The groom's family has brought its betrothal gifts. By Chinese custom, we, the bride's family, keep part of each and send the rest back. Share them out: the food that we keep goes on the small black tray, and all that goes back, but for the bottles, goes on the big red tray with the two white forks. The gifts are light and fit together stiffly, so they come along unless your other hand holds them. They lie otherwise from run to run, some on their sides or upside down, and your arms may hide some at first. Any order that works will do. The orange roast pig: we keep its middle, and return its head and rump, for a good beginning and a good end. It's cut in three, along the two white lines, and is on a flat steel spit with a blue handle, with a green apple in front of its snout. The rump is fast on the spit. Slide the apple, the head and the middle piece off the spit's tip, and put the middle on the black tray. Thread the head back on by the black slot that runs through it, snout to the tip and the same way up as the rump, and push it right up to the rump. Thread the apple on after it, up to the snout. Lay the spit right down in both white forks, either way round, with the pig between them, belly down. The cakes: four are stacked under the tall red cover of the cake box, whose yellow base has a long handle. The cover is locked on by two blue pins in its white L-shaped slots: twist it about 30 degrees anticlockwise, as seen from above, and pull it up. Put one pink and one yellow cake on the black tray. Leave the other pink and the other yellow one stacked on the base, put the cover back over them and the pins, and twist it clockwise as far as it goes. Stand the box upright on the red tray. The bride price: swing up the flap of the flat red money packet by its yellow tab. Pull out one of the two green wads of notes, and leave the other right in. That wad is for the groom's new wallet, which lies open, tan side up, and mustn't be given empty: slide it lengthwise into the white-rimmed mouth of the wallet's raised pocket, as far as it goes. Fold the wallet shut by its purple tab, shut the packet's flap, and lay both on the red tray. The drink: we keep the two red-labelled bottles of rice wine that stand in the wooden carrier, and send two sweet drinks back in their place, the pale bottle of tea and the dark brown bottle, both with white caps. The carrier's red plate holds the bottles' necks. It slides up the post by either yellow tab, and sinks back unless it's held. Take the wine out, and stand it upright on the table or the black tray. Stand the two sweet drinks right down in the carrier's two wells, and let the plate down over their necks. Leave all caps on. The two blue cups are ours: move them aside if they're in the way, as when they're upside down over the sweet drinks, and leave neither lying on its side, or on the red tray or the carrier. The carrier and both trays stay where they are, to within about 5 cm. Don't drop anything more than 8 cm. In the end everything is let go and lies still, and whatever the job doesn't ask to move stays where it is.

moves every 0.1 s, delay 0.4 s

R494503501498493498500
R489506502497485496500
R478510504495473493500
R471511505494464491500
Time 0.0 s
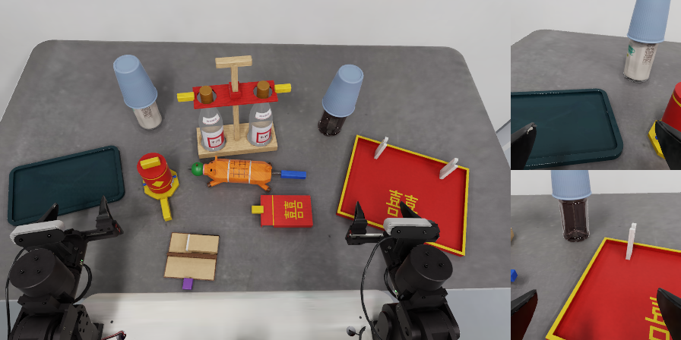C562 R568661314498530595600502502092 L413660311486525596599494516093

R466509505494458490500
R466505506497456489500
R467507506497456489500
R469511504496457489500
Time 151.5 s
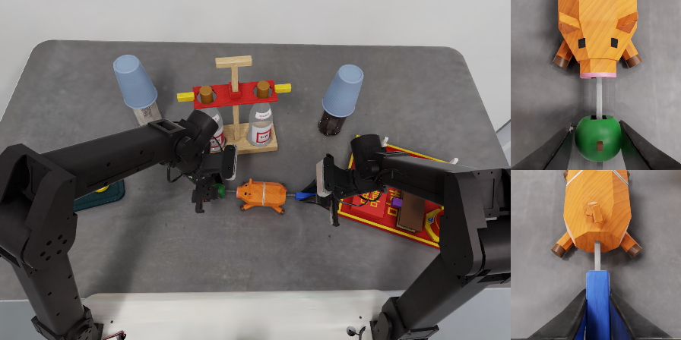C562 R530685326430571503505500600016 L484683328535594499495500400035

L514500499
L513500500500501496490
L508500500500501495490
L503500500500501495490
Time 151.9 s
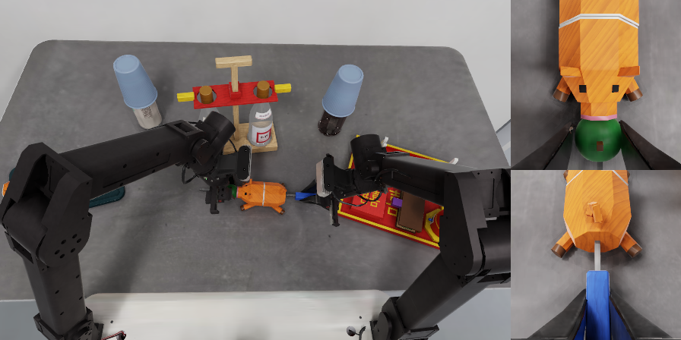C562 R530685326430571503505500600016 L489683328533594498496499400035

L503500500500502495490
L503500500500501497490
L503500500
L503500500
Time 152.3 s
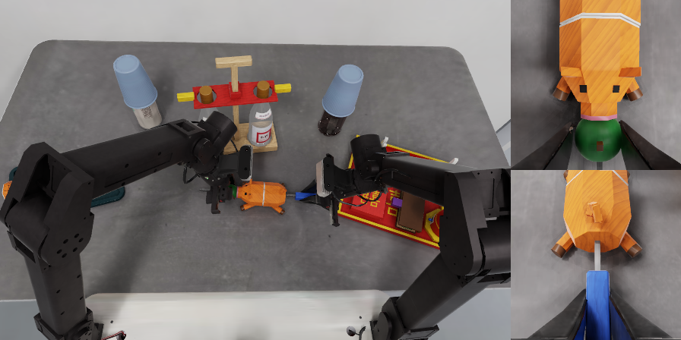C562 R530685326430571503505500600016 L489683328534594498497499400035

L503500500
L503500500
L503500500
L503500500
L503500500
L503500500
L503500500
L503500500
L503500500
R500500500500500500529 L503500500500501498514
R500500500500500500529 L502499500500501498513
R500499500500500500523 L501499500500500500512
R501498501500501501505 L492502498499499504500
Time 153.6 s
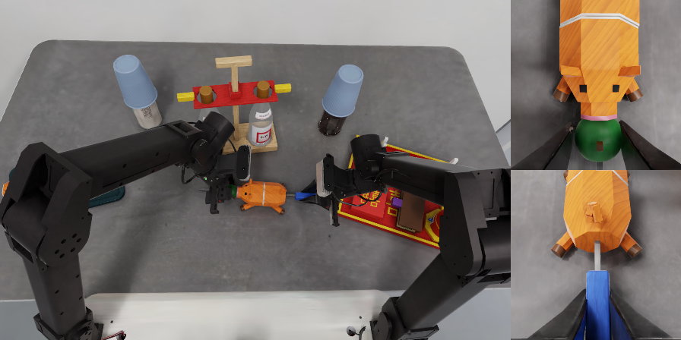C562 R530685326430571503505500600016 L489683328535594498496500400035

R511489500 L487492499499499504500
R521479500 L485481501500499503500
R498475501501500494528 L484472502
R471478502500499488528 L485471502
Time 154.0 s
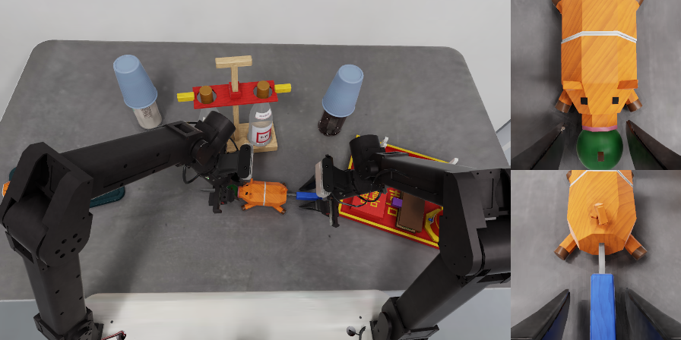C562 R530685325430572503504501600043 L491683328539592498495500400047

R456484503499499485523 L489483500
R460488505499502485509 L493493499
R472492504499503490505 L496499499
R482495503499503495500 L497499500
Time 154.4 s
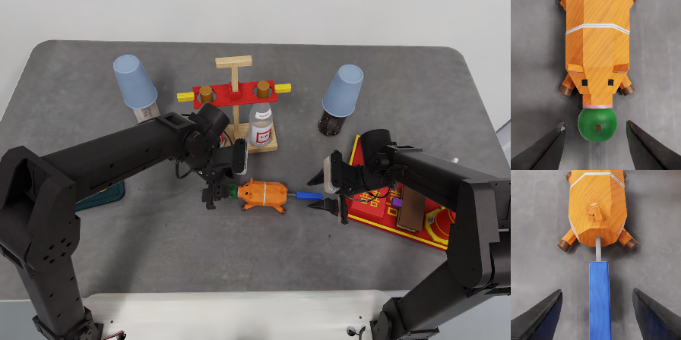C562 R529679325435576502503500600069 L487675328538592498496500400047

R493498503499503498500 L497499500
R496498503 L497499500
R499498503 L497499501
R499498503 L498499501
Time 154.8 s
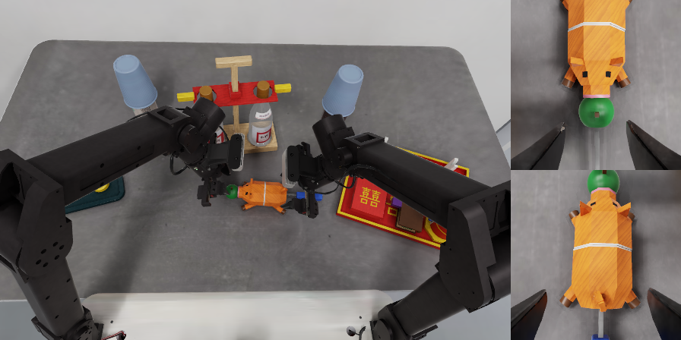C562 R517676325447585501504501600078 L486673328538593498496500400047

R499498503
R499498503
R499498503
R499499502
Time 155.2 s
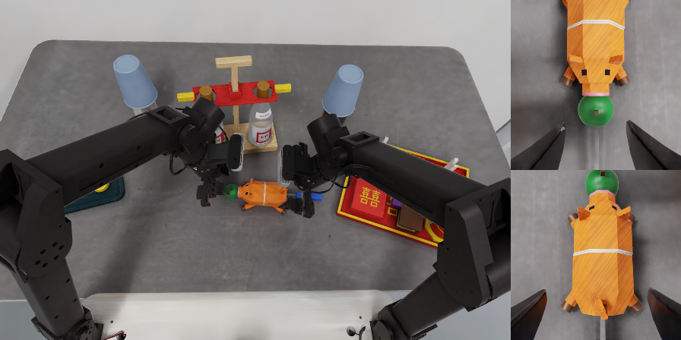C562 R517676325447585501505501600078 L485673328537593498496499400047

hold
hold
hold
hold
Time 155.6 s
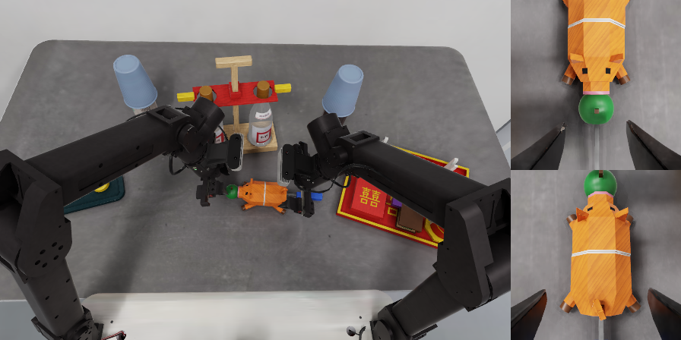C562 R516675326447585502505501600078 L485673328537593498496500400047

R495509501
R489518502
R486525502
R486526502
R491518502
